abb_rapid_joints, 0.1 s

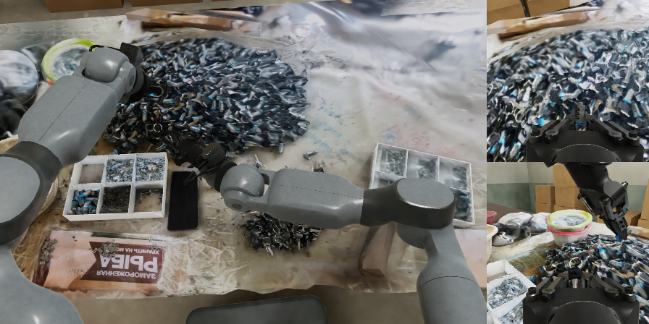R joints 4 73 -62 81 76 -5 26, 649 217 115, 70 63 -33, 67 -74 0, 21. L joints 137 64 -80 -51 -109 37 12, 778 204 145, 53 -25 -81, -42 -91 1, 14. Camera 127 61 931, 46 -5 -89, -11 -99 0
T_ROB_R: MoveAbsJ [3.8,73.2,-61.6,81.0,75.9,-5.5,26.2], vmax, fine, tool0;
T_ROB_R: g_MoveTo 21.3;
T_ROB_L: MoveAbsJ [137.5,63.7,-79.7,-50.7,-109.2,36.5,11.7], vmax, fine, tool0;
T_ROB_L: g_MoveTo 14.3;

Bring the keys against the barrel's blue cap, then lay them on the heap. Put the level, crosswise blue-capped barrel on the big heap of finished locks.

T_ROB_R: MoveAbsJ [3.2,73.6,-60.1,76.2,75.0,-4.1,24.5], vmax, fine, tool0;
T_ROB_R: g_MoveTo 0.0;
T_ROB_L: g_MoveTo 0.0;
